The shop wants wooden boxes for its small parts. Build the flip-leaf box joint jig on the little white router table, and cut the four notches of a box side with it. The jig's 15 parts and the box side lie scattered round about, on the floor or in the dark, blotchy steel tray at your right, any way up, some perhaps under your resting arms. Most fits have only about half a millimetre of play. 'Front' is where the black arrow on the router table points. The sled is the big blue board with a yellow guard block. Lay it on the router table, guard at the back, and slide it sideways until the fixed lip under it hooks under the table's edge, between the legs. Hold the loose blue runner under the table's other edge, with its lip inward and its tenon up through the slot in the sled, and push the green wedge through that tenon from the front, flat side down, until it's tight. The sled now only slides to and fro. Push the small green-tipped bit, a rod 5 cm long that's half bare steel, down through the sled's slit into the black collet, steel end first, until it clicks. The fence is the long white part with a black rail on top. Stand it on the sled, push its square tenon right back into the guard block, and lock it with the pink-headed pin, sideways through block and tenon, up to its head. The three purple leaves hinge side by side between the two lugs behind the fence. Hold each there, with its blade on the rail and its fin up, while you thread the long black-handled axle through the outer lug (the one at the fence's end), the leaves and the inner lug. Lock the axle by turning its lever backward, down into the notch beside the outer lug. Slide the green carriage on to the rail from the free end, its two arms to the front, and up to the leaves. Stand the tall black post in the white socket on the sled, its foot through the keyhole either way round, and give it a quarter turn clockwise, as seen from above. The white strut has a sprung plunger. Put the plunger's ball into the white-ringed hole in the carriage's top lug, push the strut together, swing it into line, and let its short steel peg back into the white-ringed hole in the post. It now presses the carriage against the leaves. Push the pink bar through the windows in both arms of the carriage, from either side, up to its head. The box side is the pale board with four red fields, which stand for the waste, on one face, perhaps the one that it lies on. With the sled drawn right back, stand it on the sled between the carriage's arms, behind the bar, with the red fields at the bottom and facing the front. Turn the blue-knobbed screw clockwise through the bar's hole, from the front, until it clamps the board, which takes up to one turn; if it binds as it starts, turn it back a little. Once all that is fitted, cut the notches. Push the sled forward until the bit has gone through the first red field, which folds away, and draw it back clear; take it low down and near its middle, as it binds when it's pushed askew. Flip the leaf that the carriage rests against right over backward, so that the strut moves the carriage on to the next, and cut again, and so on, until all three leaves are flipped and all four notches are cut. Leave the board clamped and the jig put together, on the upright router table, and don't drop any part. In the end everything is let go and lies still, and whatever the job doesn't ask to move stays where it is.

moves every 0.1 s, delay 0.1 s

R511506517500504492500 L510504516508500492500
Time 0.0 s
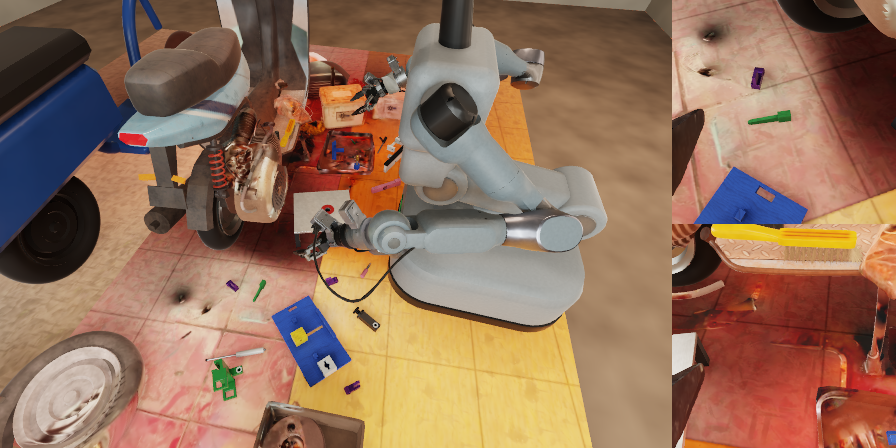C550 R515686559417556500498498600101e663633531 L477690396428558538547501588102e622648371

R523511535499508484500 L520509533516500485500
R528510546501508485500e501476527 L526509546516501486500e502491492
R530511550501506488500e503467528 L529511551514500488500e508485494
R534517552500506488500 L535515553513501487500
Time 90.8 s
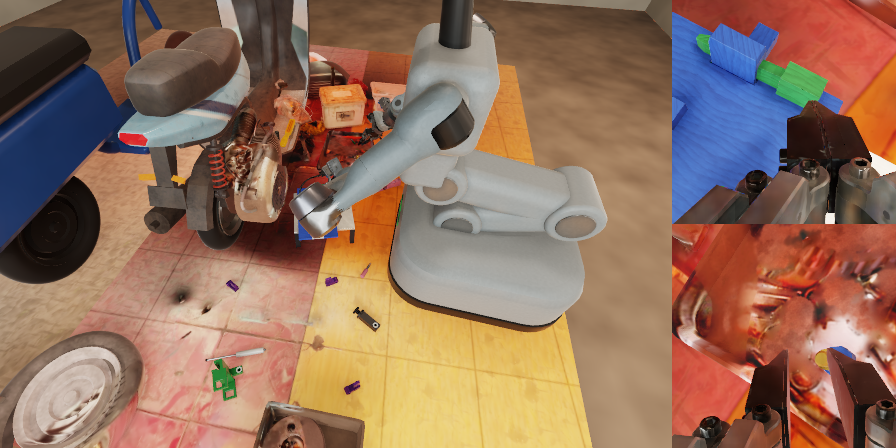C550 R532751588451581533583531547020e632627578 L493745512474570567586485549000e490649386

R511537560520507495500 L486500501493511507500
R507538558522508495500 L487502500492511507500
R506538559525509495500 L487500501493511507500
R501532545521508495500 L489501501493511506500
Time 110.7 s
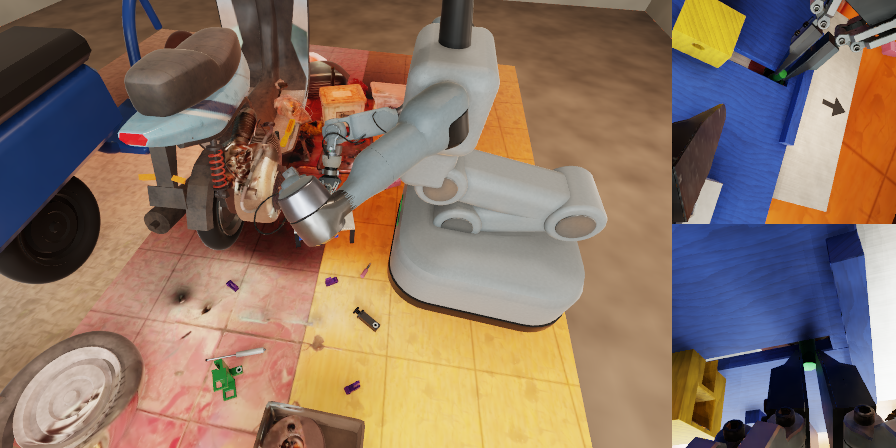C550 R493755487491582444599500484008e589680545 L489727474519574564579450535084e492617355

R501504501
R500500500
hold
hold
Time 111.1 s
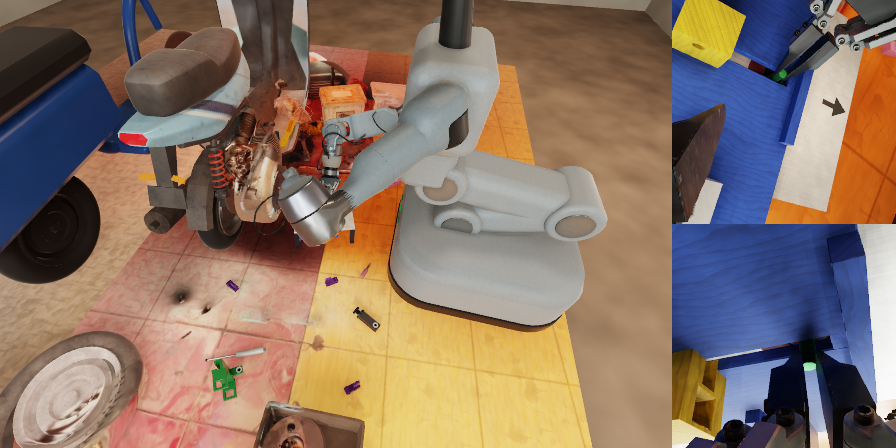C550 R493755487491582444599500484008e589680545 L489727474519574564579450535084e492617355

hold
R500500500500500500514
R500500500500500500506
hold
hold
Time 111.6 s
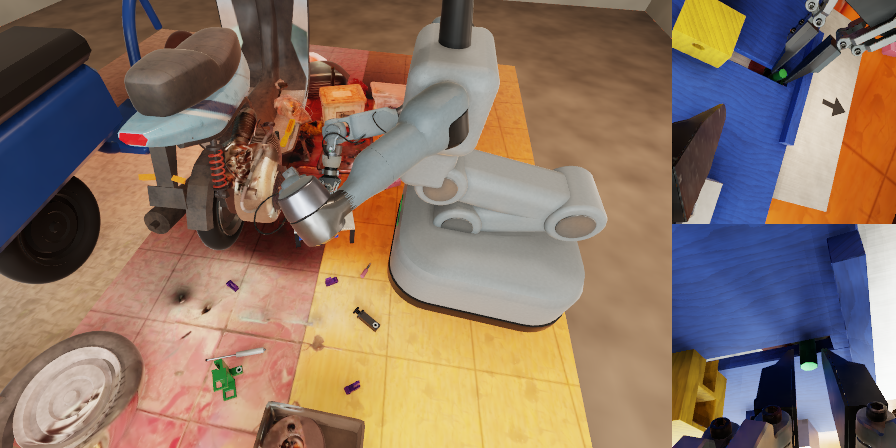C550 R493755487491582444599500484014e589680545 L489727474519574564579450535084e492617355

hold
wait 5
R501488508
R503476517
R504473523502489506500
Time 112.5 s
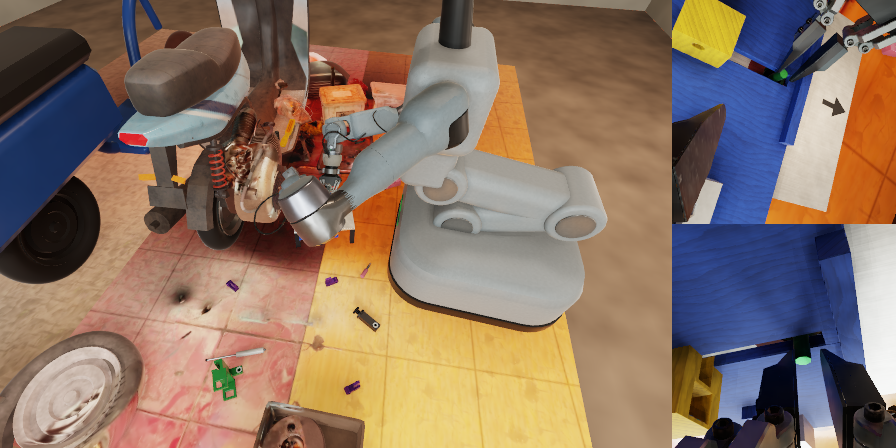C550 R494751490492582444599499484014e589678548 L489727474519574564579450535084e492617355

R507477523504479510500
R514481529505474512500
R521484533505472513500
R530489542506472512500
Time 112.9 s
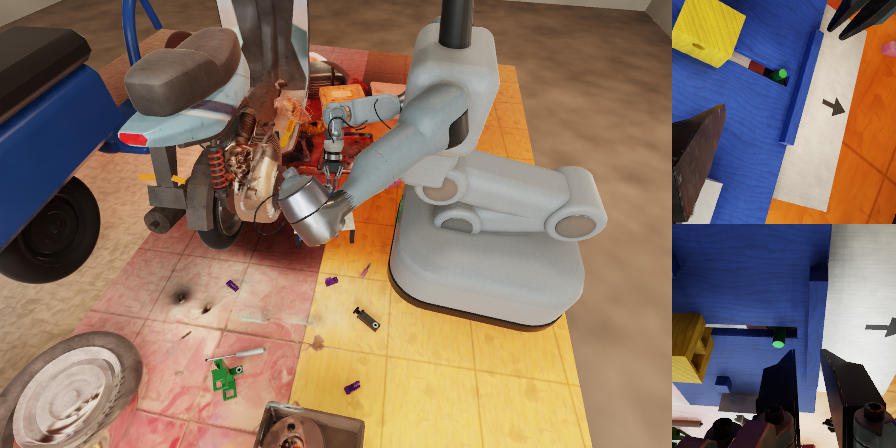C550 R500743502497585447597515519014e592670560 L489727474519574564579450535084e492617355

R536491545505473512500e520459546
R539493549505474511500e524450548
R542495550505475510500
R543497548504477509500
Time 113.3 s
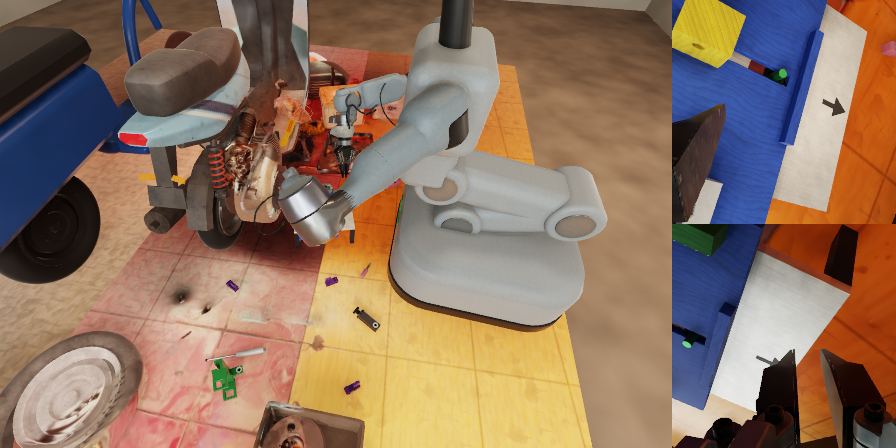C550 R515741522502588453579528555014e599651578 L489727474519574564579450535084e492617355

R543498549504478509500e513423544
R542498549504479509500e486389554
R548500551505478507500
R553501553505477508500e490410521
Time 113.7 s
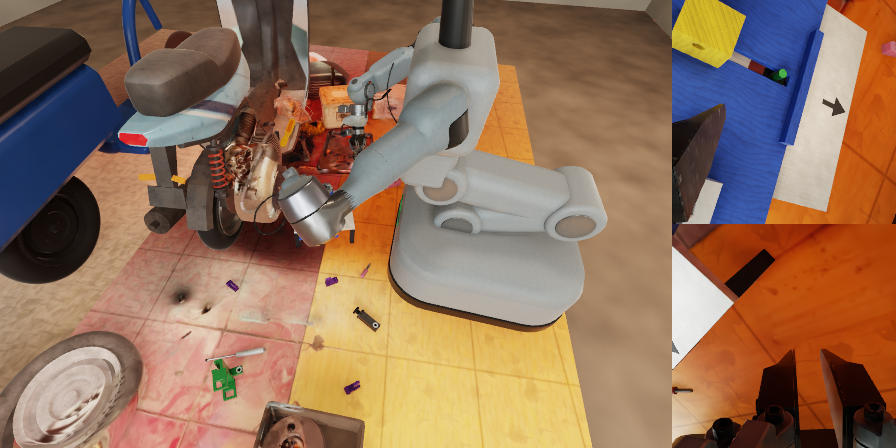C550 R528740539502591459556533576014e602623592 L489727474519574564579450535084e492617355

R560500563505475509500e507424510
R567501569504474510500e523438502
R570501568503473509500e531454496
R568504563503474507500e530467494
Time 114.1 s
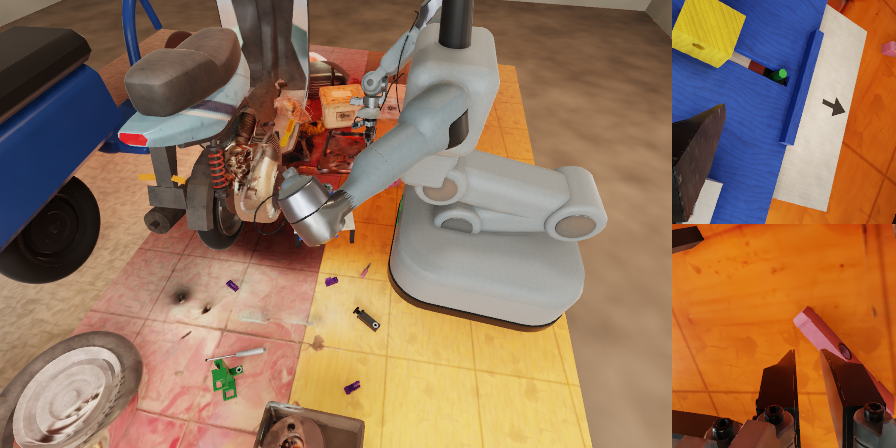C550 R550742563501594466519533593014e604601595 L489727474519574564579450535084e492617355

R557506558504476508500
R549508552505479508500
R545508550505479509500
R546510548504476509500
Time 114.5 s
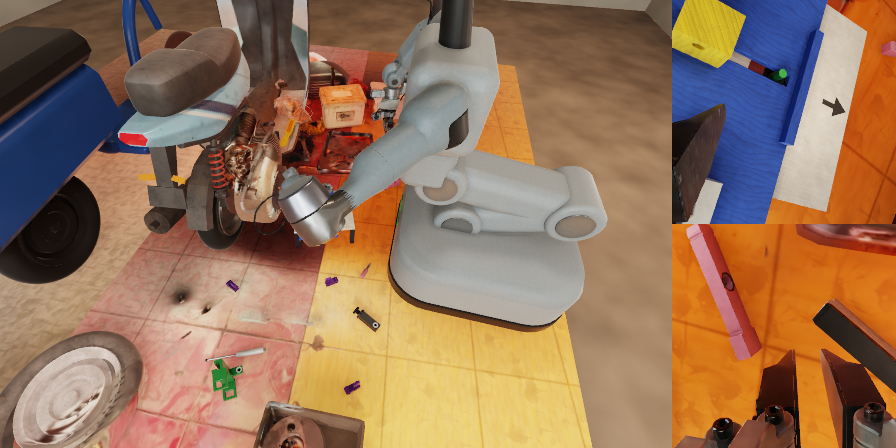C550 R567744581498596472485528595014e610593593 L489727474519574564579450535084e492617355

R546513549505475510500
R540515544506475511500e502501500
R538515540506474510500
R527517530505474511500
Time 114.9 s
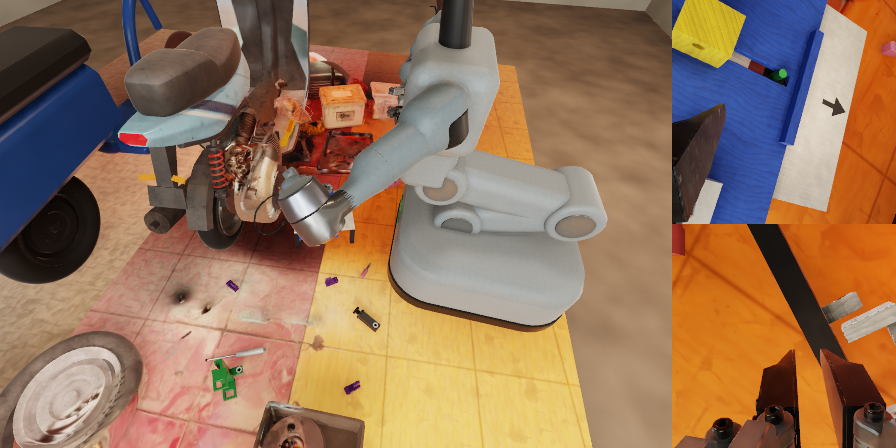C550 R582750599492597477445515582014e611593593 L489727474519574564579450535084e492617355

R520518522506474511500
R514518511505480508500
R507518503503486505500
R501517499501493502500
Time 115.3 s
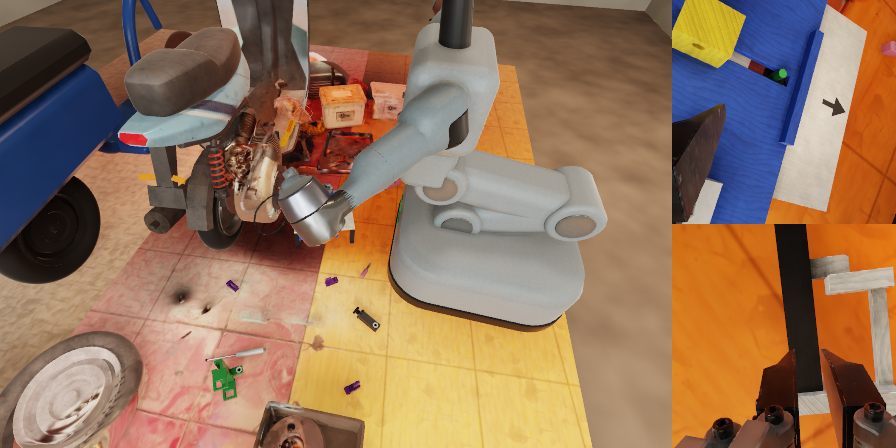C550 R587757604485597480422501562014e607597595 L489727474519574564579450535084e492617355

R501516498
R501509500
R502503500
hold
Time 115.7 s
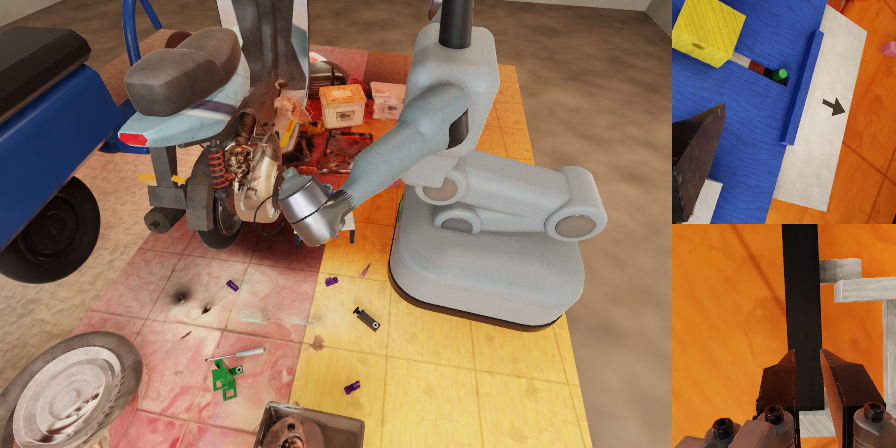C550 R587761603486597480421501561014e604601595 L489727474519574564579450535084e492617355

hold
R500500500500500500524
R500500500500500500524
R500500500500500500517
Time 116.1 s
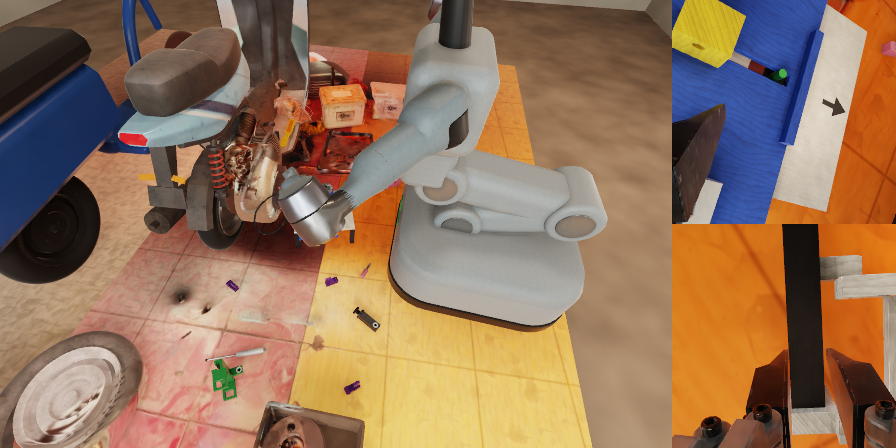C550 R587761603486597480421501561035e604601595 L489727474519574564579450535084e492617355

R500500500500500500505
hold
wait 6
R498511498
R497519497
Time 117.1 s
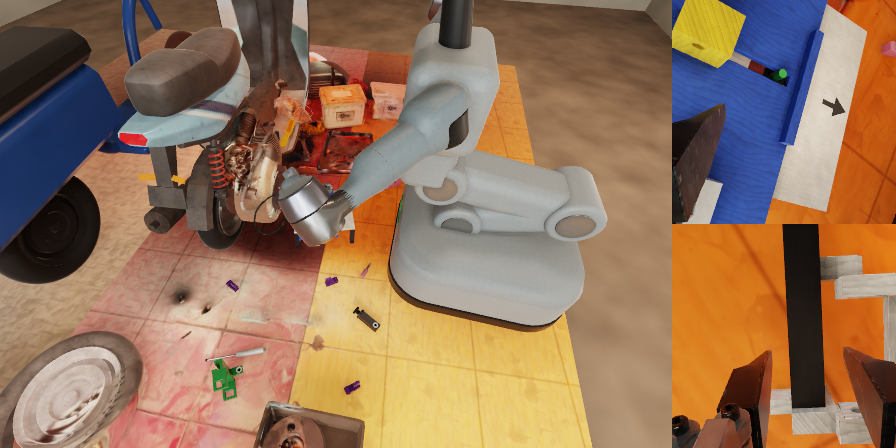C550 R587763603486597480421501561037e603603595 L489727474519574564579450535084e492617355

R497520495
R500514499500499500500
R500511499
R500510499
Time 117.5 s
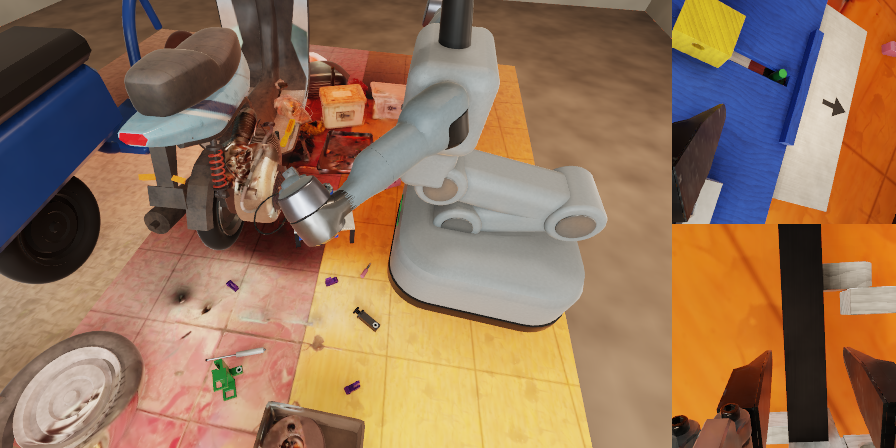C550 R585769602485597479420501561037e600608596 L489727474519574564579450535084e492617355

R500510498
R500508498
R500506499
R500506499
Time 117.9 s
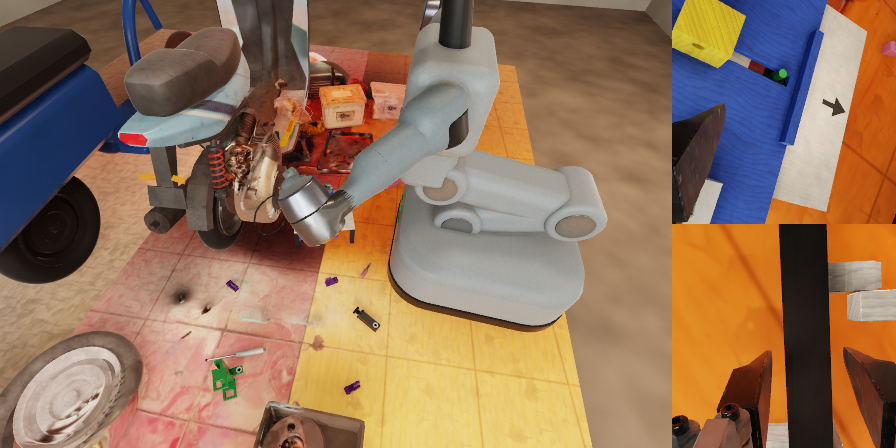C550 R585772601485597479420501560037e598612596 L489727474519574564579450535084e492617355

R500507499
R500507498
R500504499
hold
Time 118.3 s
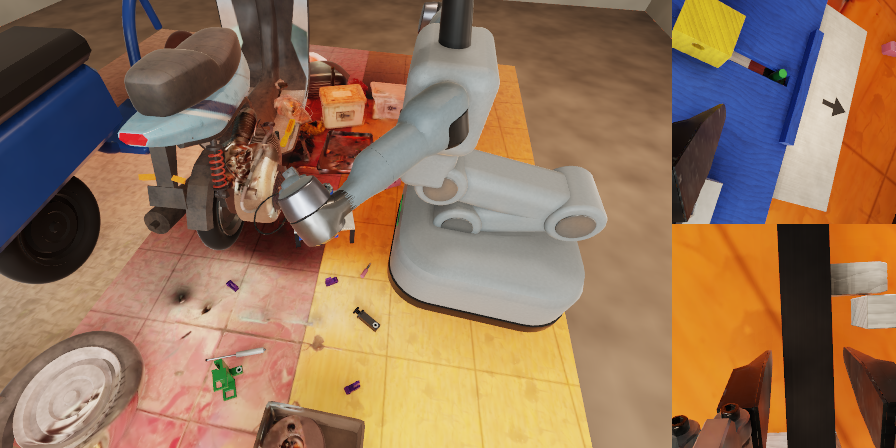C550 R585775601485597479420501560037e597613596 L489727474519574564579450535084e492617355

hold
hold
hold
R500500500499500500463
R500500500500500500463
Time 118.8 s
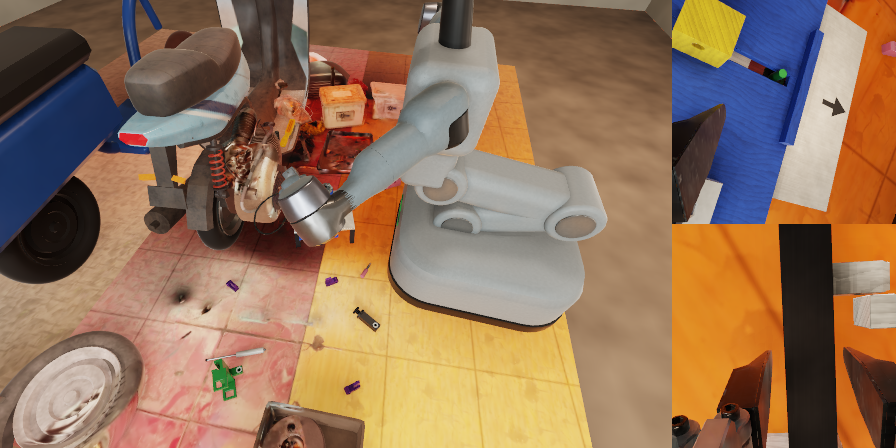C550 R585775601485597479420501561026e597614596 L489727474519574564579450535084e492617355

R501500500500500500474
R500500500500501500479
R500500500500500500479
R501500500500500500479
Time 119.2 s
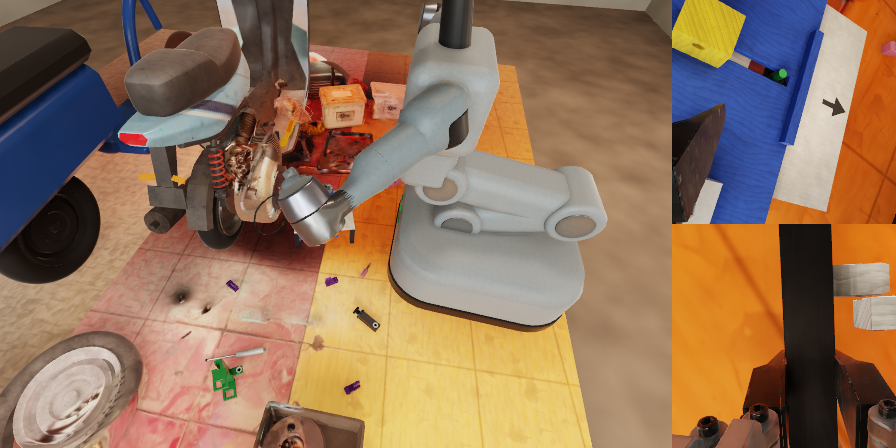C550 R585775601485597479421501561022e598612596 L489727474519574564579450535084e493617354

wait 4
R500485500 L497497498502500505500
R500469500 L494493496505499509500
R485456488500494501490 L494489493505498509500
R471452472499488502490 L493487492505499509500
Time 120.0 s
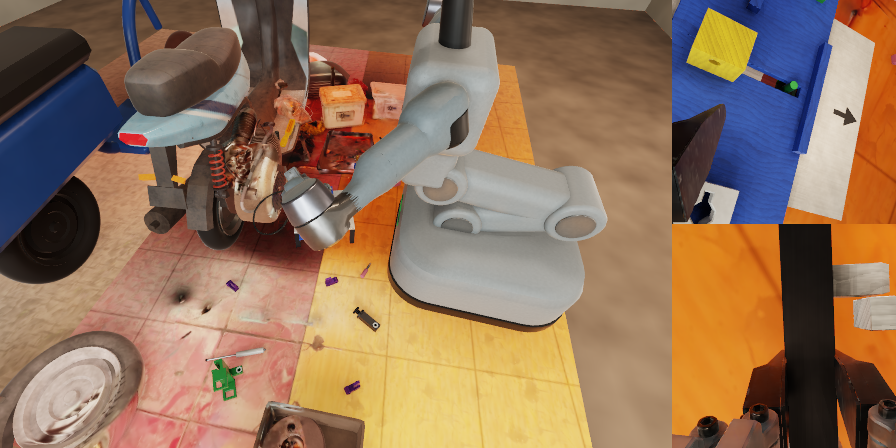C550 R587764601489597480418502558022e603604595 L486725472510572568584457534084e496616350

R454459456498488503490 L493488494505499510500
R449468449498490503490 L494490495505498510500
R446473443498491503490 L500495498503499505500
R448475445498491502490 L503500499
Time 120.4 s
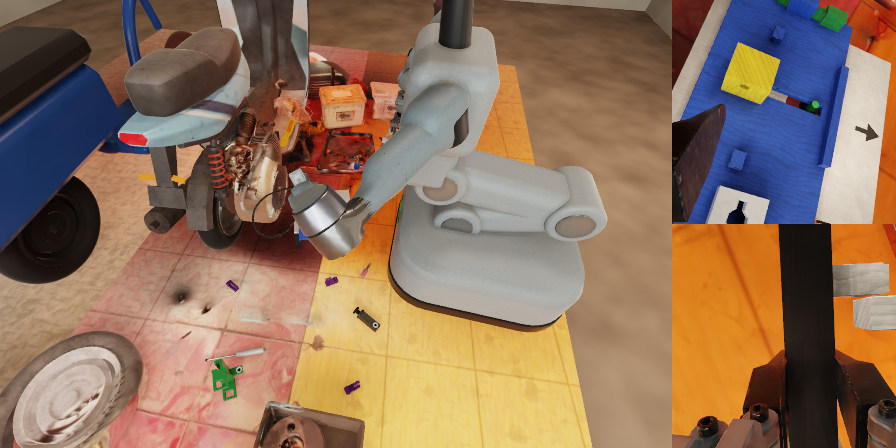C550 R571751584491597478411502545022e610595594 L484720470500569573588465533084e500615345

R448477444498492502490
R447479445499492503490
R449481444499492503490
R449481444499492502490
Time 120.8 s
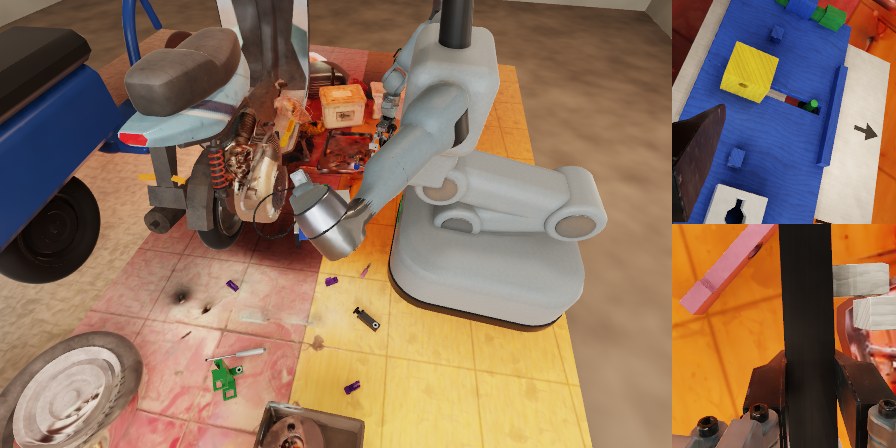C550 R553744564493597477406502535022e608597594 L484720470500569573588465533084e501614345

R450482445499492502490
R449483445498492502490
R450485446499492502490
R449486446499493502490
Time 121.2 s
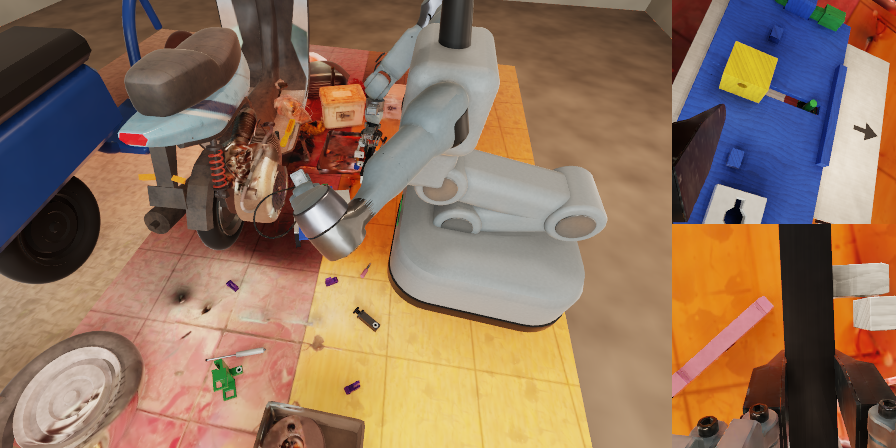C550 R535739543496597476403502525022e596606596 L484721471500569573588465533084e501615345

R450486446499493502490
R451487448499492502490
R451489448499491502490e448534491
R450492449500492502490e444533486
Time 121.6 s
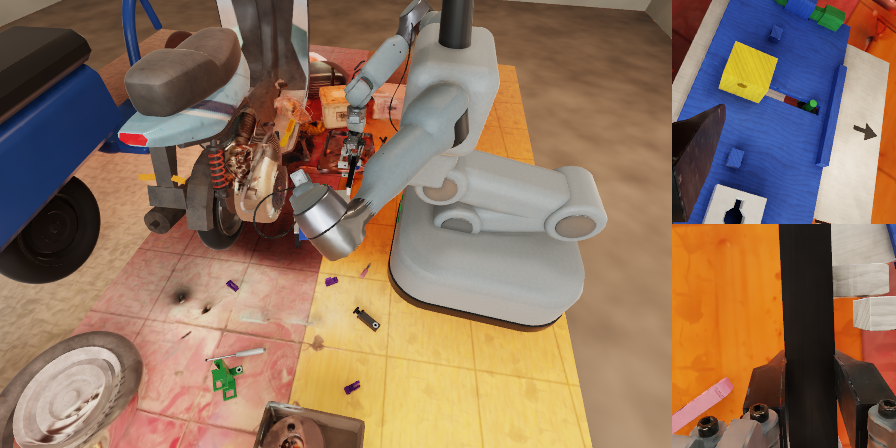C550 R517735522498597475401502514022e576618594 L484721471500569573588465533084e501615345

R450496450500492501490
R450499451500490501490
R455504461500490502490
R464509469500490501490
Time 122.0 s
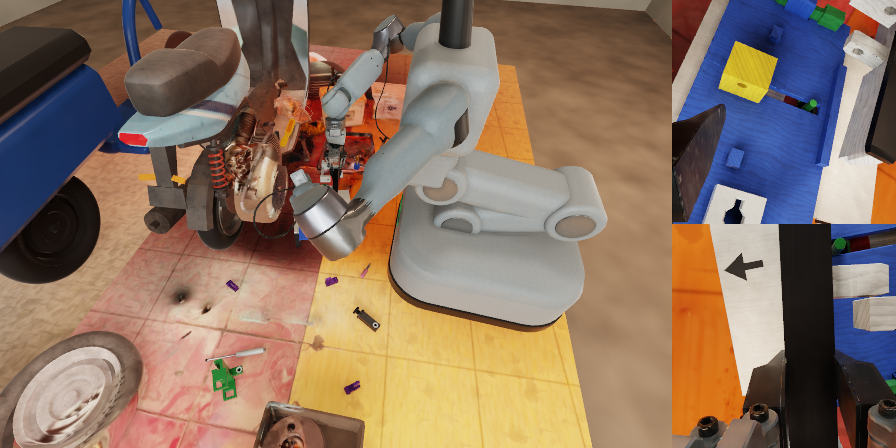C550 R498735501500597474400500500022e554629586 L484721471500569573588465533084e501615345

R479516483500492500490
R486519492500494501490e479502487
R494517500e488499493
R496511501
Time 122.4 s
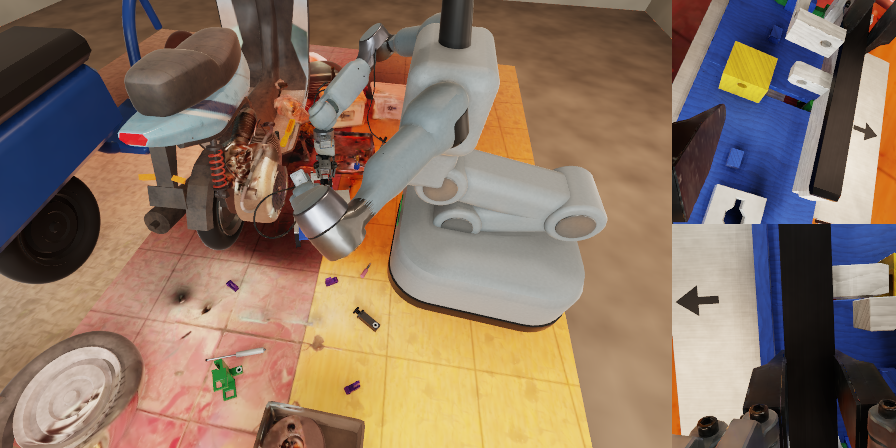C550 R493742496503597474400501491022e544632580 L484721471500569573588465533084e501615345

R496504501
R497500499
R498498498
R498498498
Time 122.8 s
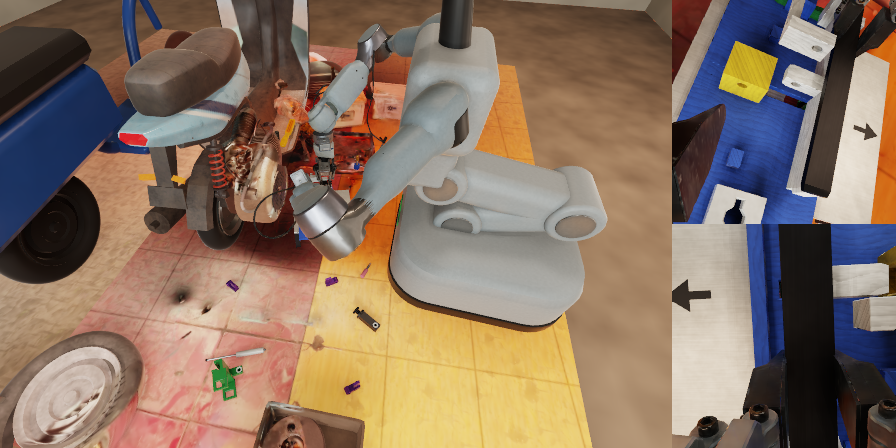C550 R493743497503597474400500491022e542632580 L484721471500569573588465533084e501615345

R498499499
R498499499
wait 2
Re491488500
Re482476499
R500500503e478470497
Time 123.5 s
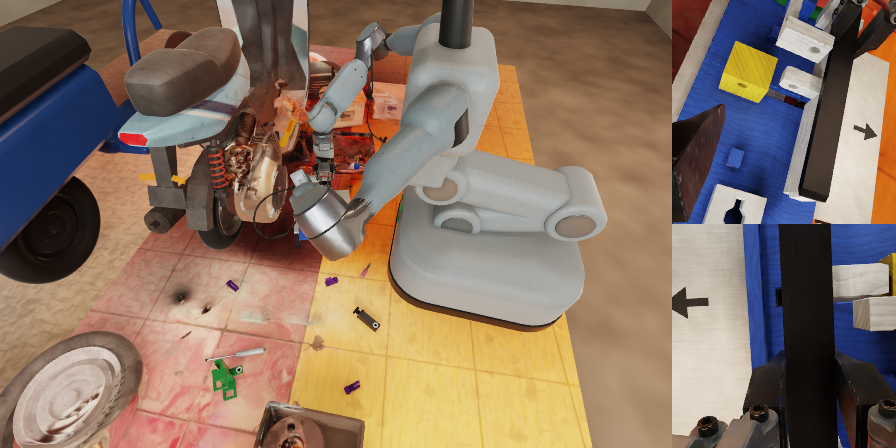C550 R492743496502596473400500491022e539628579 L484721471500569573588465533084e501615345

R501501503e477469495
R501501503e476467493
R500500504e474463490
R499500505e473461487
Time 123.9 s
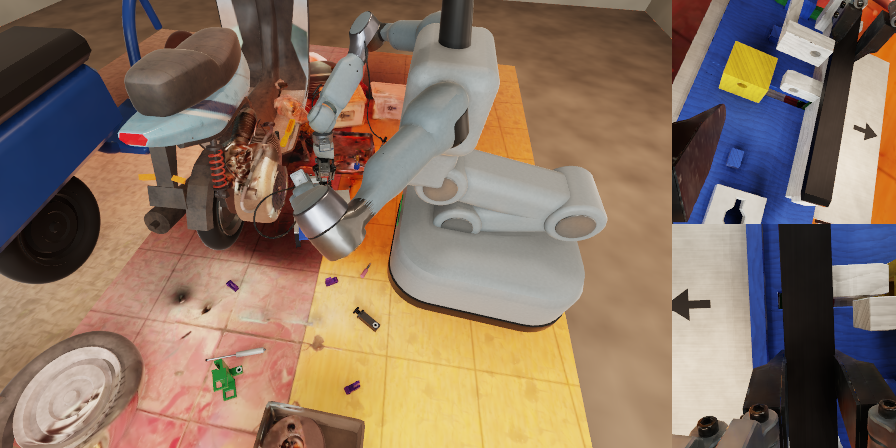C550 R493743495503596473401500490022e532619577 L484721471500569573588465533084e501615345

R499500506e472461484
R499500507e473461482
R498500507e473461479
R498500507e479470483
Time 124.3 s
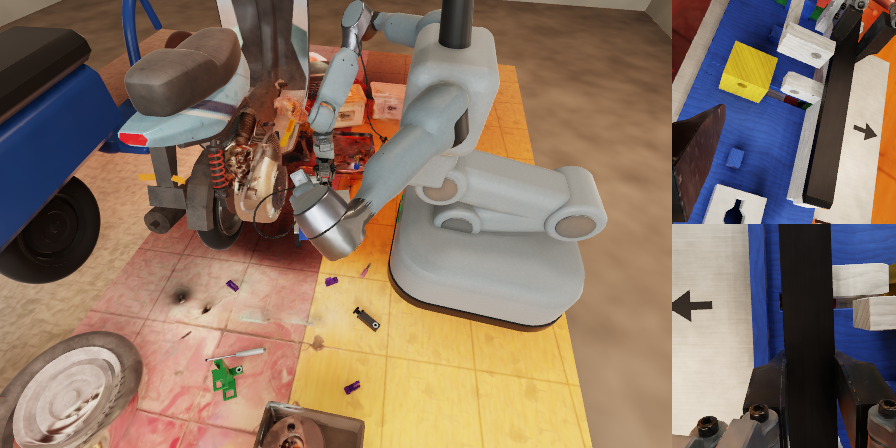C550 R493743495503596473401500490022e525609573 L484721471500569573588465533084e501615345

R497500507
R498500505
R498499502
R498500502
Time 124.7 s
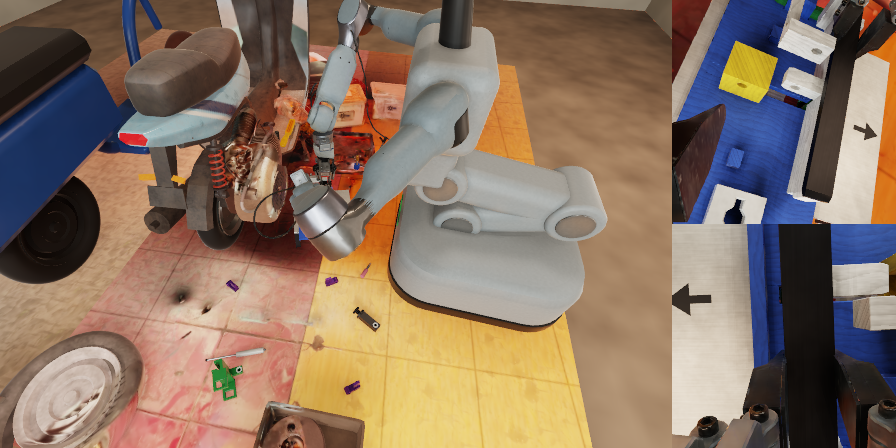C550 R492743497503597474400500490022e521605571 L484721471500569573588465533084e501615345

hold
hold
hold
hold
